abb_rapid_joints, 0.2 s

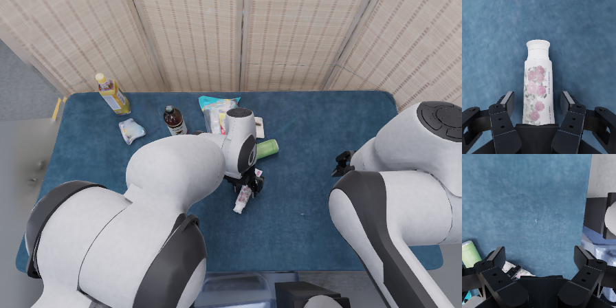R joints -1 -40 1 -154 0 112 45, 325 -250 305, -3 0 -100, -100 1 3, 85. L joints -22 31 -8 -117 -14 126 145, 408 -40 29, -44 -6 -90, 42 87 -26, 57. Camera 195 17 894, 38 -1 -92, -5 -100 0
T_ROB_R: MoveAbsJ [-0.7,-39.9,0.7,-153.8,0.2,111.9,45.5], vmax, fine, tool0;
T_ROB_R: g_MoveTo 84.9;
T_ROB_L: MoveAbsJ [-22.5,31.3,-7.5,-117.1,-14.1,126.3,145.3], vmax, fine, tool0;
T_ROB_L: g_MoveTo 57.5;

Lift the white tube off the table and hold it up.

T_ROB_L: MoveAbsJ [-22.5,31.3,-7.5,-117.4,-14.1,126.7,145.3], vmax, fine, tool0;
T_ROB_L: g_MoveTo 16.3;
